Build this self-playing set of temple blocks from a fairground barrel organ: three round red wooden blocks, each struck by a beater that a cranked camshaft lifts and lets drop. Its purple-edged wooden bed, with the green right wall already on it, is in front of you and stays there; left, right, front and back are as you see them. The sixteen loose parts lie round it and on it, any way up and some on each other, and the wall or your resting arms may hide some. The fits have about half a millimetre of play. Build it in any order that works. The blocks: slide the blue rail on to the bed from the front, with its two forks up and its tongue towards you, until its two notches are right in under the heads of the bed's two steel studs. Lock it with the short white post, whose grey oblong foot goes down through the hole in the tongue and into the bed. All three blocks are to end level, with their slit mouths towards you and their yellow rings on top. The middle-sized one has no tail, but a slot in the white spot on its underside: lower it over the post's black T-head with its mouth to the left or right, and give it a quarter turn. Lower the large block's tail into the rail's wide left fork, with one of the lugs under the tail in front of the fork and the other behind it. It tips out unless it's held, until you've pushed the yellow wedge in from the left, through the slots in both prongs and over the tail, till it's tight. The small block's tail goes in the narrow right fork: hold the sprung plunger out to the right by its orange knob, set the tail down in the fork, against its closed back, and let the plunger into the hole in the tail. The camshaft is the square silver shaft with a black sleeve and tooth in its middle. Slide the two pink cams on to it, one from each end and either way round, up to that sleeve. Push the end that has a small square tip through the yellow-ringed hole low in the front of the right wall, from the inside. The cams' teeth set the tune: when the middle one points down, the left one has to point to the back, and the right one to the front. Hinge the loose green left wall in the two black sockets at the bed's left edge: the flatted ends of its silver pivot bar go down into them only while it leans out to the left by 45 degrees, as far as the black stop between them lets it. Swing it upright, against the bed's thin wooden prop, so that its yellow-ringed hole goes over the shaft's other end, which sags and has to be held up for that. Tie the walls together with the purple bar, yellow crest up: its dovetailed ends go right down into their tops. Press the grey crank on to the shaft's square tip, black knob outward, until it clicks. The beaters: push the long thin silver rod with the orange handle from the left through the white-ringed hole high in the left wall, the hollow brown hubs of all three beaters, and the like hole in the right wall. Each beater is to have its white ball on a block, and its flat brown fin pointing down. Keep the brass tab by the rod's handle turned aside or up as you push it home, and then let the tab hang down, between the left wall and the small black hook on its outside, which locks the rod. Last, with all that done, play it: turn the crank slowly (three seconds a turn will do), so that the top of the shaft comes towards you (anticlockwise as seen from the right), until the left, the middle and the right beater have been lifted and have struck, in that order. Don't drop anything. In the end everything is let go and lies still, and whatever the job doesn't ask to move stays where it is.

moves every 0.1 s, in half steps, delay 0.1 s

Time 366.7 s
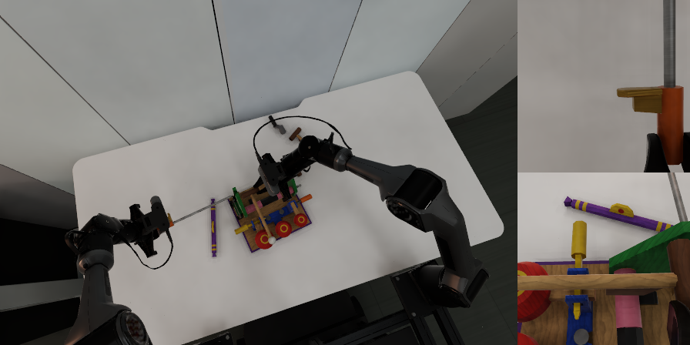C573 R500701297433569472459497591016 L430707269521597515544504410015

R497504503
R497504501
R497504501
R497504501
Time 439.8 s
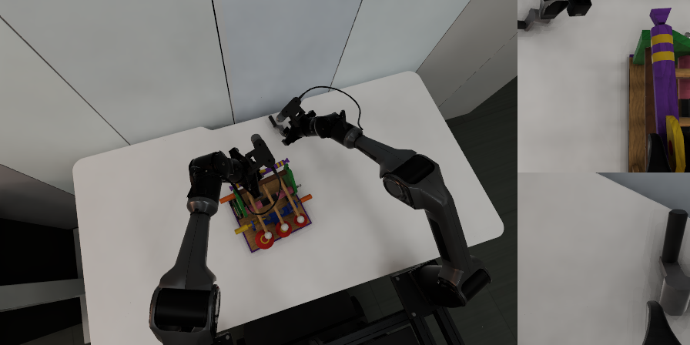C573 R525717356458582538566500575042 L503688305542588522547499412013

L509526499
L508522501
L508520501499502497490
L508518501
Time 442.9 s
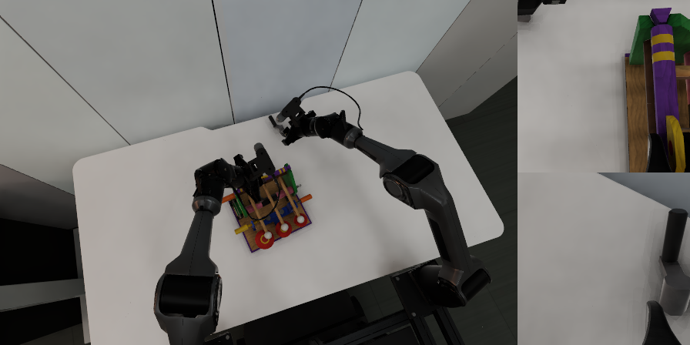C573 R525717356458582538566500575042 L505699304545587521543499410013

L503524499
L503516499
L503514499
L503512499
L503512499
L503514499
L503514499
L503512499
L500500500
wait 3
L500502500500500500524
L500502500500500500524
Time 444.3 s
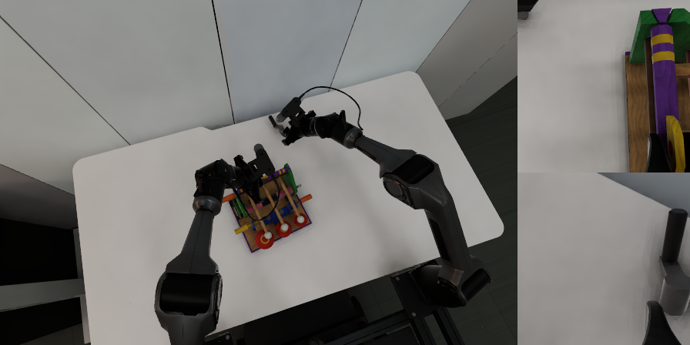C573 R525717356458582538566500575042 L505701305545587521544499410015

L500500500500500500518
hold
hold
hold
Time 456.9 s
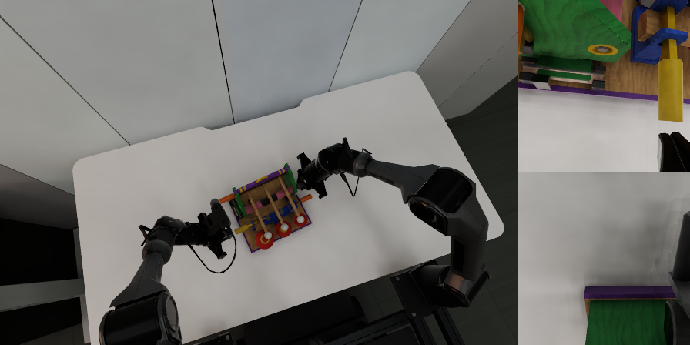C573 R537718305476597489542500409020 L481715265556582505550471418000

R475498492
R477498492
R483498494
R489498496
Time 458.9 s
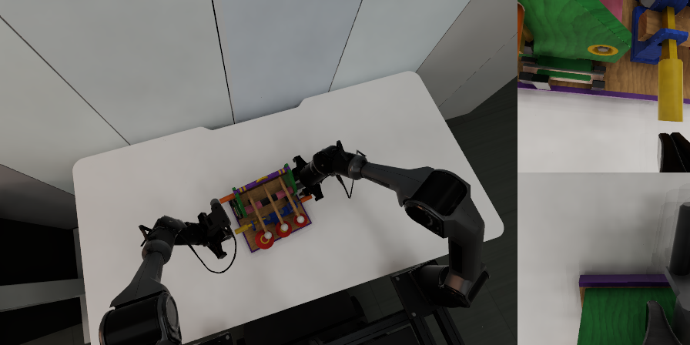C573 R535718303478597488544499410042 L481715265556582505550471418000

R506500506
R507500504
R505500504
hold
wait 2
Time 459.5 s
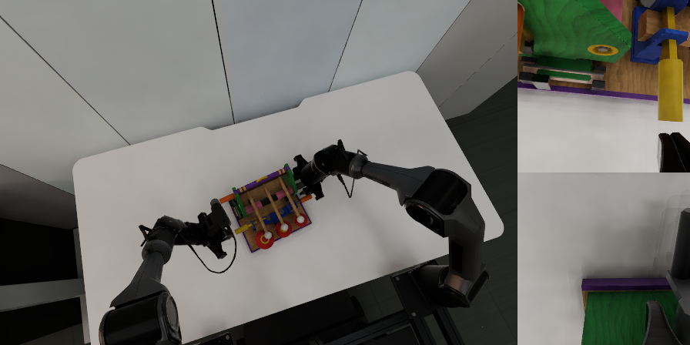C573 R535718304478597488543499410042 L481715265556582505550471418000

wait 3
L502500501
L506498502
L508498503
L511500504
L513500506
L514500509
L513500511
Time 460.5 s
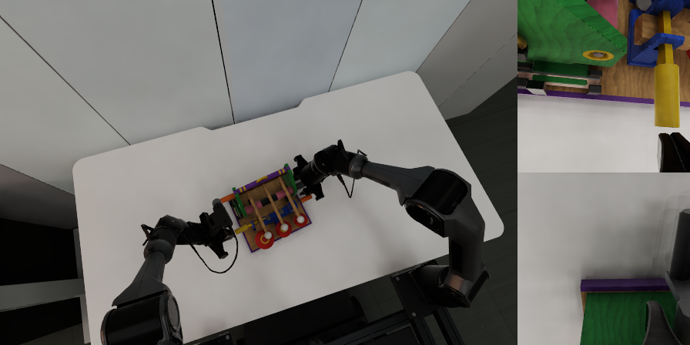C573 R535718304478597488543499410042 L483715265557582504549471418000

L514498513
L516498516
L519498517
L518496517
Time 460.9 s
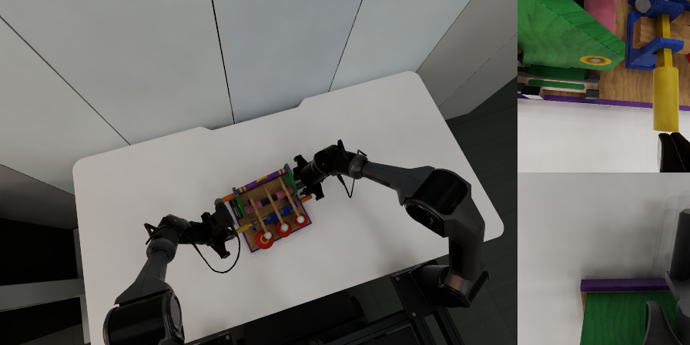C573 R535718304478597488543499410042 L484716265556583504549471418000

L521496518
L525494519
L527494520
L527494520
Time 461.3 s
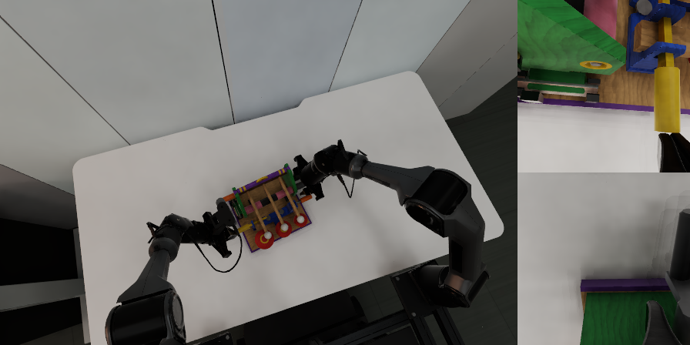C573 R535718304478597488543499410042 L484716266555583504549471418000

L500500500500500500500
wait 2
L503500503
R501490503 L496492499
R505482504 L487486494
R509464505 L477474488
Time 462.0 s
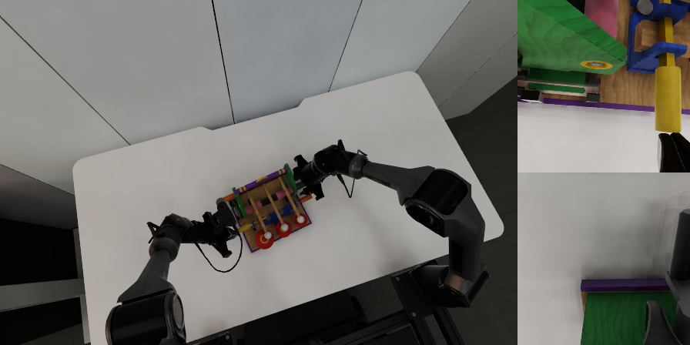C573 R535718304478597488543499410042 L484716266555583504550471418000

R513450506 L467462485
R532464513 L475468487
R544484519 L486480491
R546500520 L493490496
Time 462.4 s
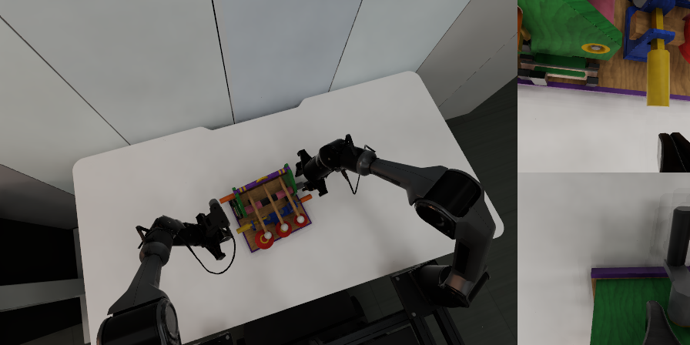C573 R537712306476596489541500409042 L480712264556583504550470419000

R536516512498496499494 L497494497
R523520506500494500494 L496494499
R515522505 L496494499
R509522503 L498496499
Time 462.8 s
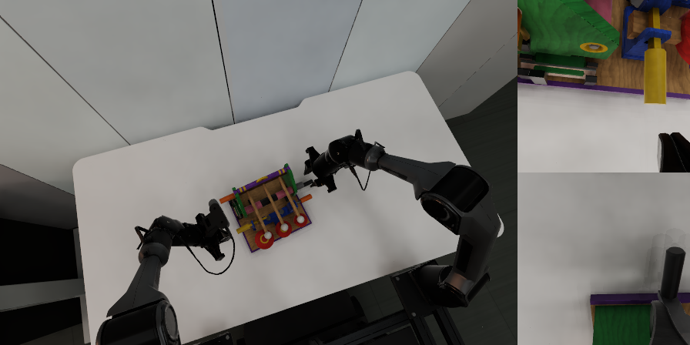C573 R544713308477597488542499409037 L480711264556583504549470418000

R508524503
R508526501
R508528501
R508528501
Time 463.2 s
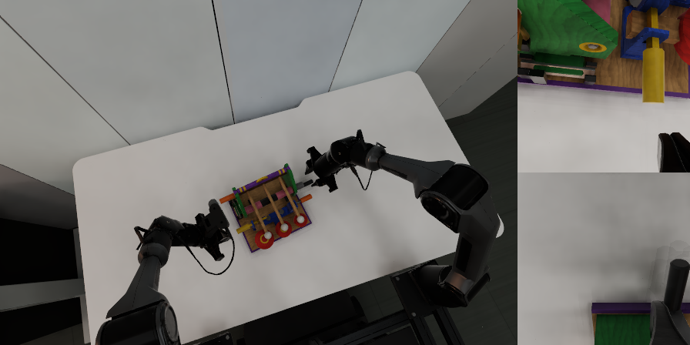C573 R545715309476596489543500410037 L480711264556583504549471418000

R506524500
R505518498
R503514497
R503512497
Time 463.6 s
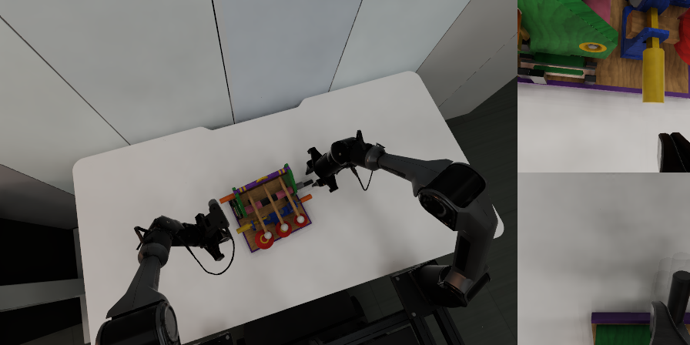C573 R546717310476596489543500410037 L480711264556583504549471418000

R503512497
R501512496
R501508496
R501504498
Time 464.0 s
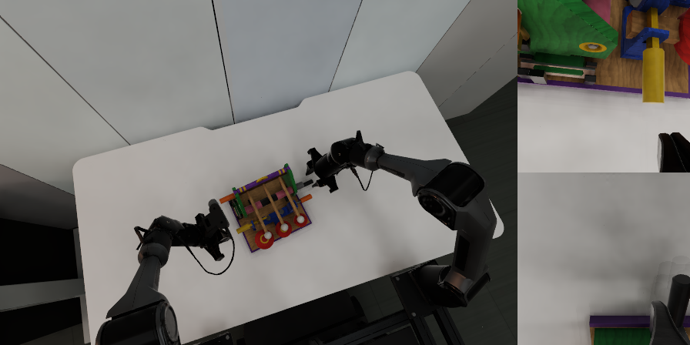C573 R546718309476596489543500410037 L480711264556583504549471418000

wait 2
R498506499
R496512499
R496516499
R496516501
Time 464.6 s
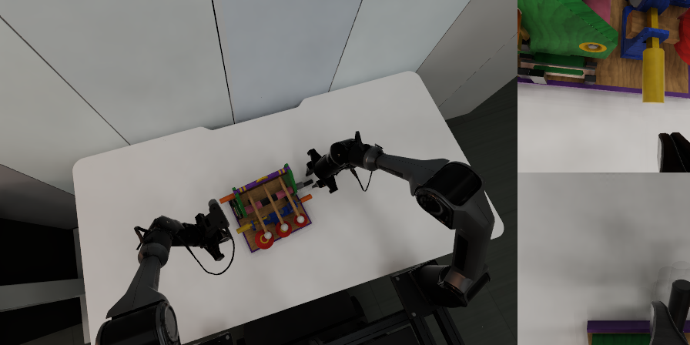C573 R546720309477597488543499410037 L480711264556583504549471418000

R494516500
R494516500
R494510500
R493508502
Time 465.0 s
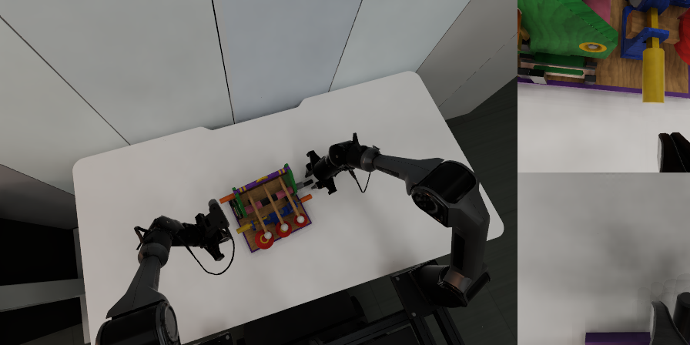C573 R546723309477597488543499410037 L480711264556583504549471418000

R493510502
R491514501
R491508501
R491504501
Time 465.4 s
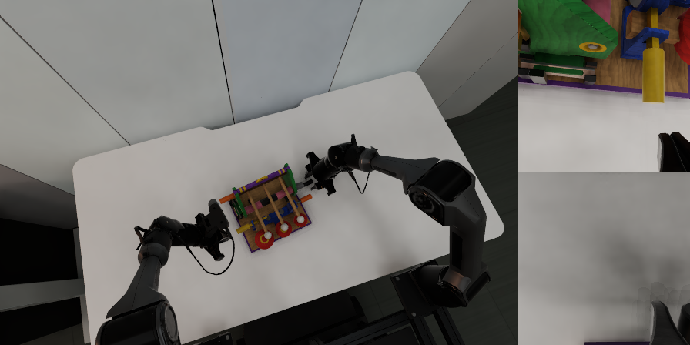C573 R546725309477597488542498409037 L480711264556583504549471418000

R489502501
R489500501
R491500501
R491498501501500503464
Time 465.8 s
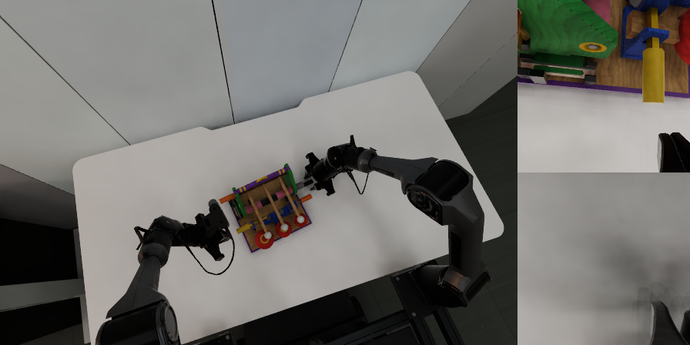C573 R546726309477597488542498409037 L480711264556583504549471418000

R491496501501500503464
R493496502501500503479
R493496502500500500488
R494498500500500500488
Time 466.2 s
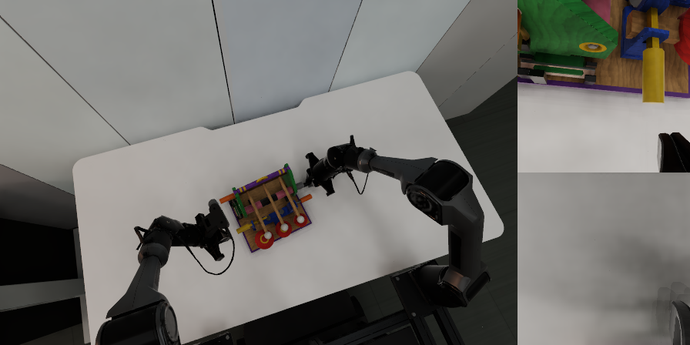C573 R545726309477596488542499409013 L480711264556583504549471418000

R494496500500500500488
R495496502
R495498502
R496498501
R496498501
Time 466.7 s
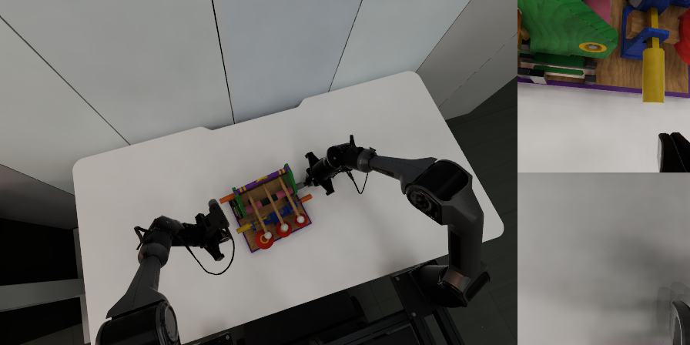C573 R545726309476596488542499409013 L480711264556583504549471418000

R496498499
R496498499
R497500497
R497498497
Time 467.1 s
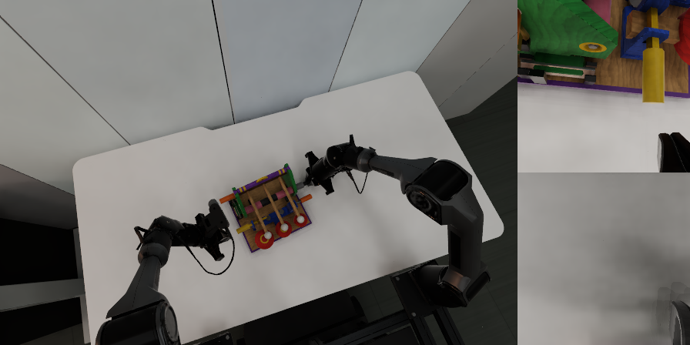C573 R545726310476597489542500409013 L480711264556583504549471418000

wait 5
R499500502
R500500506
R498498512
R495496515
R494492519
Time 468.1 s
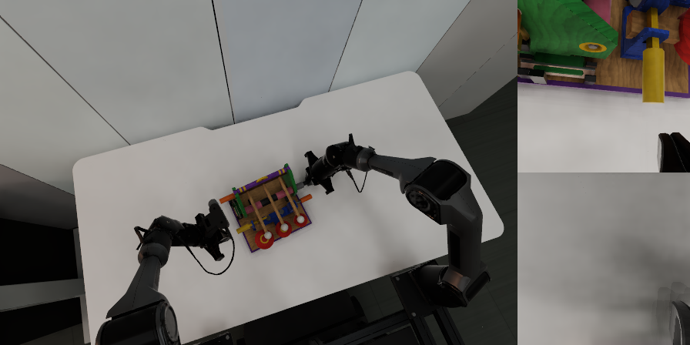C573 R545726310477597488543499410013 L480711264556583504549471418000

R492490523
R492486523
R492482523
R493478521
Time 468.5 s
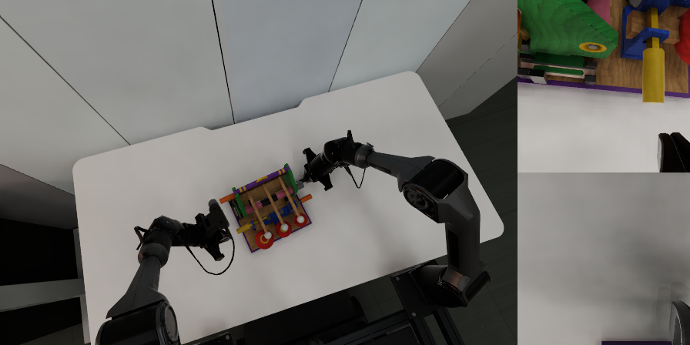C573 R544725313478597488544499410013 L480711264556583504549471418000

R494474519
R497472516
R498470512
R499466508
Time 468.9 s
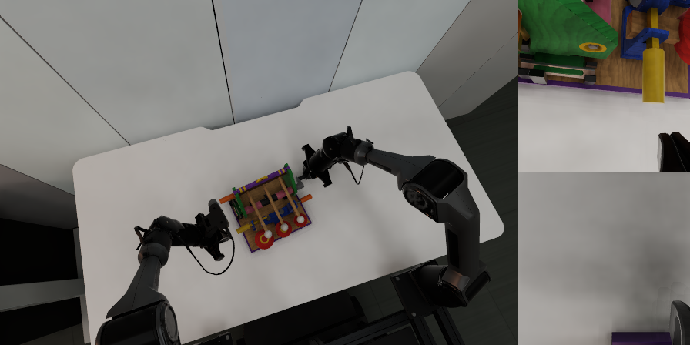C573 R543723314478597487544498410013 L480711264556583504549471418000

R500462506
R501458503
R503458497
R507462492
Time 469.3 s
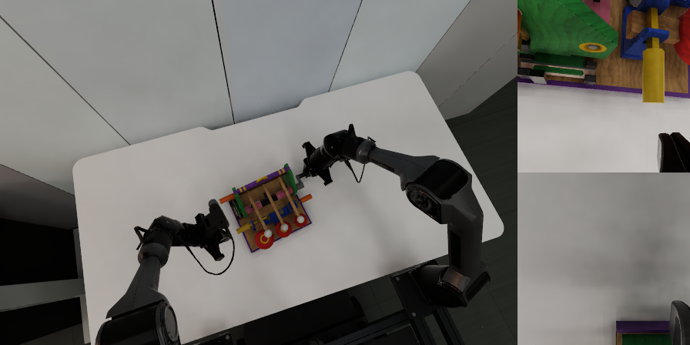C573 R543719315478597488544499410013 L480711264556583504549471418000

R509468486
R510474482
R512478479
R512484477
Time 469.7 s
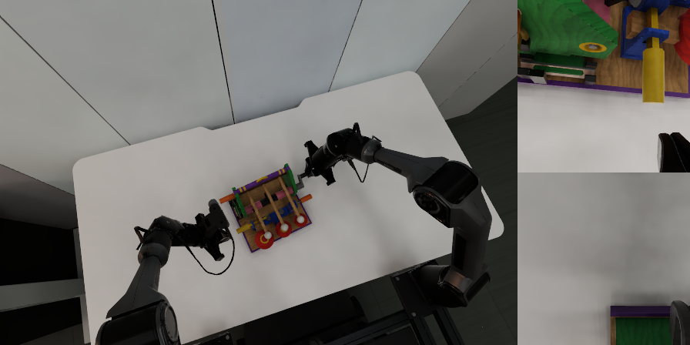C573 R544714314477597488544499410013 L480711264556583504549471418000

R513488475
R513492473
R514498471
R514504471
